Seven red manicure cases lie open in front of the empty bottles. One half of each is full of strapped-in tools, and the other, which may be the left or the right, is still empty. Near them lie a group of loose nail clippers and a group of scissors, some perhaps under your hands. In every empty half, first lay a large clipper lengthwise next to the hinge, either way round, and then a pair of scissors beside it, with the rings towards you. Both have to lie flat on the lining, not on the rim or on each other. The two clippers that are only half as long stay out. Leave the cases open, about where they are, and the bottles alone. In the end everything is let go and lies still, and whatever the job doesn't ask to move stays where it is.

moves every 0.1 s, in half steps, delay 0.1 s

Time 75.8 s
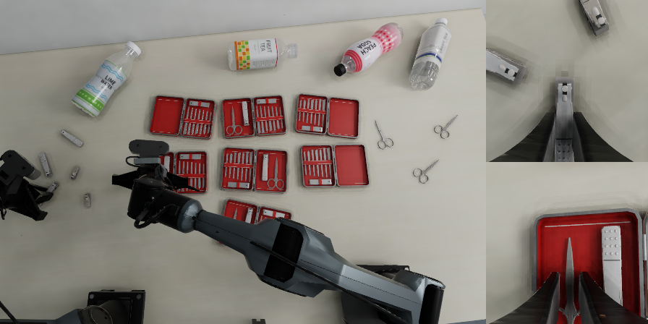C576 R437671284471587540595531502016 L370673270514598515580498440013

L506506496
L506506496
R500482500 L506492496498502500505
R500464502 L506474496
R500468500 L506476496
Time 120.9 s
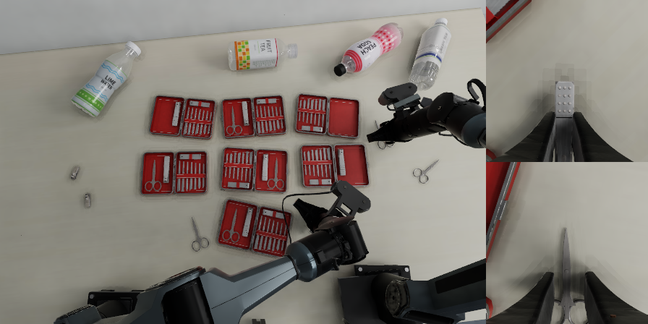C576 R588674311491598518596503528025 L542670254512598515577500436013

R496510506 L490524497498498506490
R496510506 L490522497498500506490
R496510504 L490520497
R496510504500500498482 L492516497498500504514
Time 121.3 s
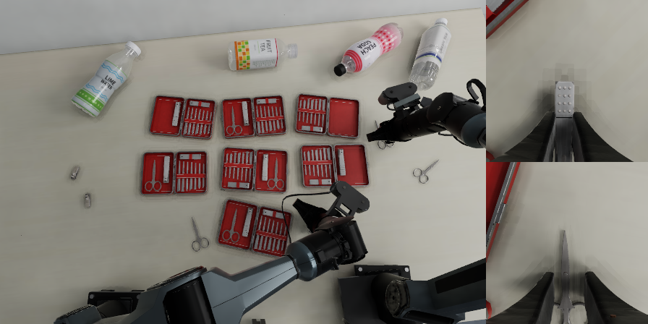C576 R588674311491598518596503528025 L542671254511598515577501436013

R496510504500500498482 L494510498498500504506
R496510502500500498491 L494508498
R496510500 L494506498
R496510498 L496502500
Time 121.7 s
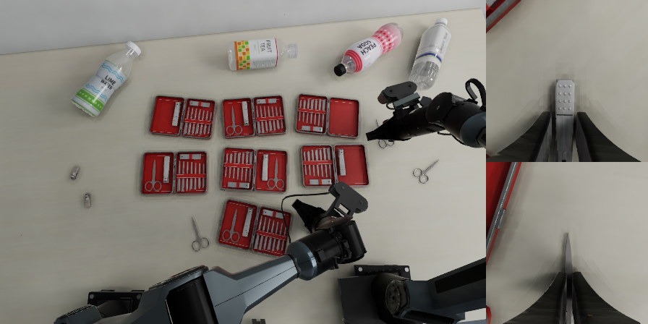C576 R587674312492598520596502528005 L542672253510598514577502436018

R498510496
R498510496498498500507
R498492496 L498484500
R498476496 L500466500
R495466492498502500490 L480450499500486500500
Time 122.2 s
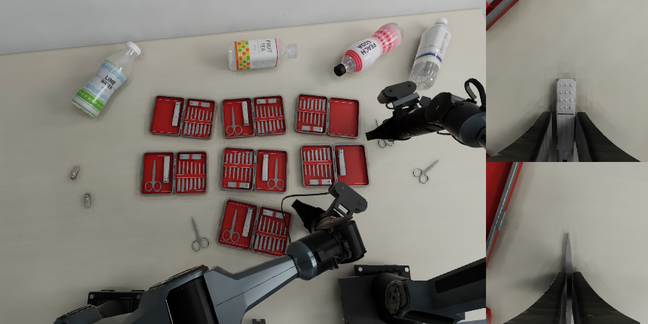C576 R587674312492598520596502528005 L541672253508599514577503436018

R493456489498506500495 L464436497500474498500
R491450487500508498496 L444438494500466496524
R489452483502510498496 L428452493498464498524
R488458475502510498496 L420466494500464498512
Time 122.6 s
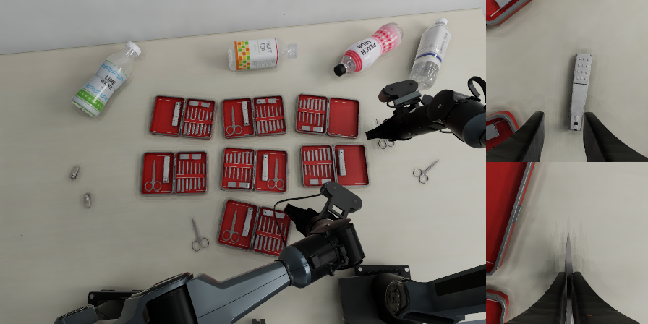C576 R585668310493598519597503524005 L533664250505599513585503448041

R484466469500510500496 L422474496500464498500
R482472465500510500496 L426478499502464496500
R481474465500508500496 L426480499502466494500
R481478465500508498496 L426484497504466494500
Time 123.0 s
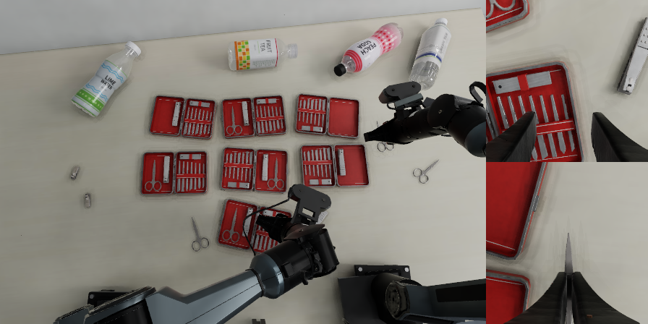C576 R582665306493598519598503519005 L518661248500599513594504465042

R480478466500510498495 L426486497504466494500
R480482466500510498495 L426490497504466494500
R480482466502510498495 L426492497504466494500
R480486466502510498495 L426494497504466494500
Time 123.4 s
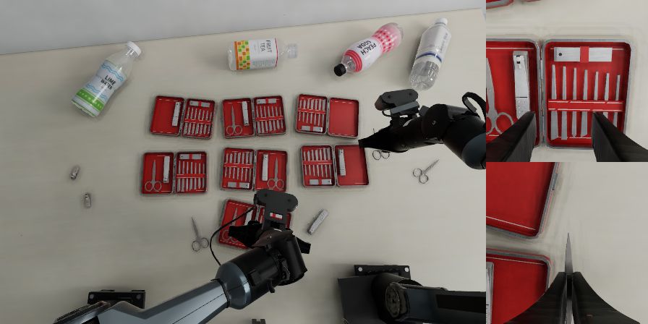C576 R578663300494598518599503514005 L505661246497599514598505483042

R480486468504510498495 L426496497504468494500
R482488471504510498495 L426498497504468496500
R482490471504510498495 L424500497506468496500
R482494471504510498495 L424504497506466496500
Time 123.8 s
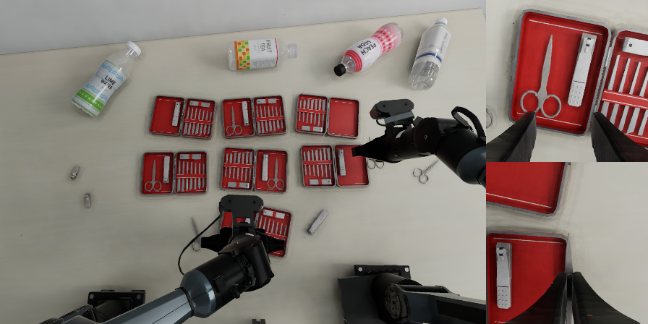C576 R574663294496598518600503509005 L491661244494599514600506501042

R482496473504510498495 L424506497506466494500
R489494483504506498495 L454502501504476494500
R491496485506506498495 L460502501504480494500
R491496487506506498495 L462504501506480494500
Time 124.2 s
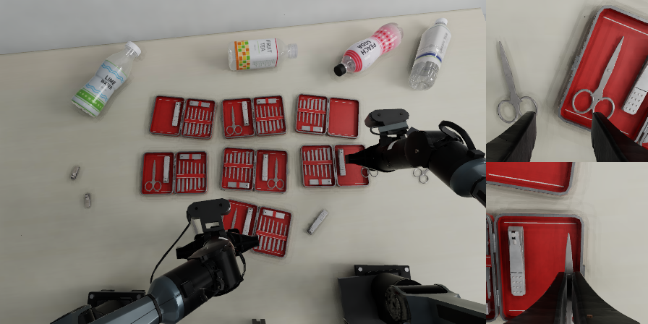C576 R571663290497598518600503504005 L480662243492599515598506517042

R491498485506506498495 L458506499506480496500
R495496492504506498495 L472504502504486496500
R498500498 L478502502504488496500
R500502504 L482504503504490496500
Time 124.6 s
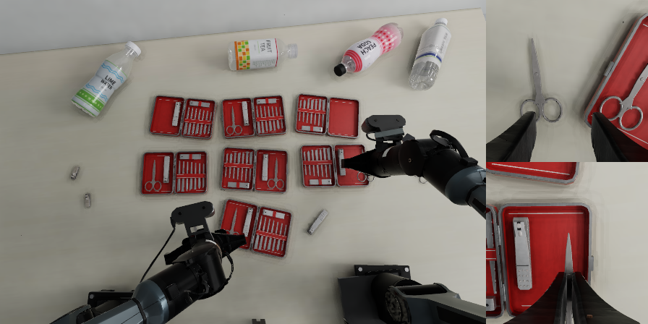C576 R569664288498598518600502502005 L475663242490598516597505525042

R500506504 L480504503504488496500
R500508502 L484504503504490496500
R502508500 L486502503504490496500
R502508500 L488502503504492496500
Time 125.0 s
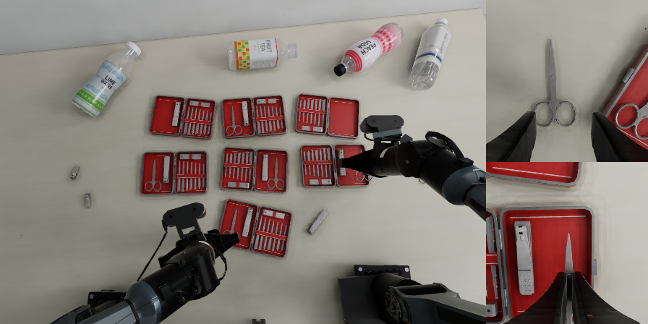C576 R569665288498598520600502501005 L471664242489598516595505531042

R502508500 L486504503504492496500
R500508500 L488504503504492496500
L494500504504494496500
L500498504
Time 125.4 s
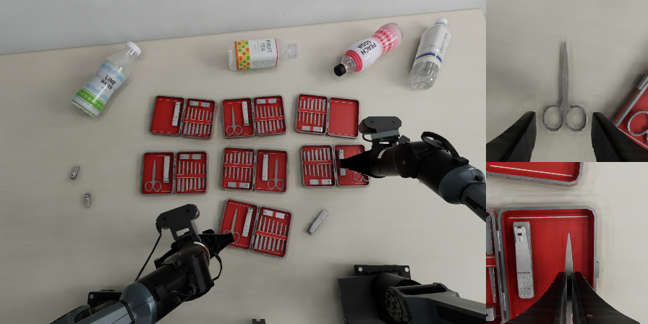C576 R568667288498598520600502501005 L468665241489598516594505535042

L502496504
R504498500 L502496504
L502496504
L502498504
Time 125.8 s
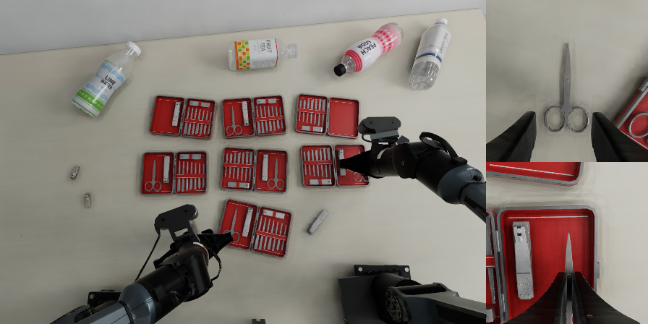C576 R569667288498598520600502501005 L468665242489598517593504535042

L502498504
hold
hold
hold
